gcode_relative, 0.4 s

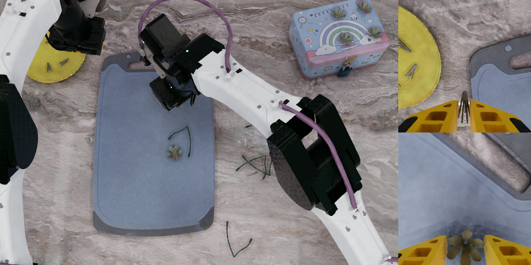R 418 63 29, 25 22 -94, 64 -76 0, 32. L 483 231 89, 14 -2 -99, -15 -99 0, 9. Camera -1 -10 871, 36 2 -93, 1 -100 -2

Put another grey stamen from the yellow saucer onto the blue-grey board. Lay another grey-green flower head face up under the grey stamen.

T1 G91 G1 X1.3 Y0.1 Z-5.9 A0.0 B-0.2 C-0.1 S27.3
T2 G91 G1 X0.0 Y0.0 Z-0.3 A0.0 B0.0 C0.0 S5.4
